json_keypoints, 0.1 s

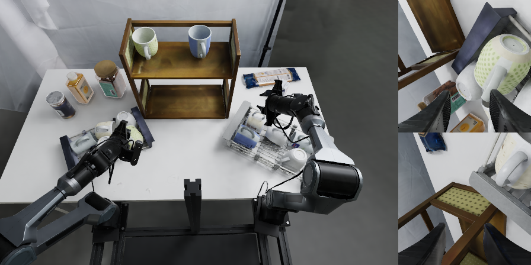R 364 -280 202, 66 28 -70, -75 20 -63, 37. L 242 233 168, 74 -8 -67, -60 38 -70, 37. Camera -162 -22 900, 49 -2 -87, -2 -100 0
{"right": {"points": [284.5, -313.1, 286.0, 385.1, -285.5, 220.3, 342.7, -274.4, 184.4]}, "left": {"points": [152.8, 242.1, 248.0, 224.6, 243.9, 147.8, 258.5, 222.1, 187.8]}}

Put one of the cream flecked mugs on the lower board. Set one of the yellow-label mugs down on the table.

{"right": {"points": [296.2, -336.8, 276.5, 385.0, -305.1, 197.1, 338.0, -287.7, 171.5]}, "left": {"points": [138.1, 241.0, 233.3, 204.1, 261.1, 131.1, 239.1, 231.5, 163.2]}}
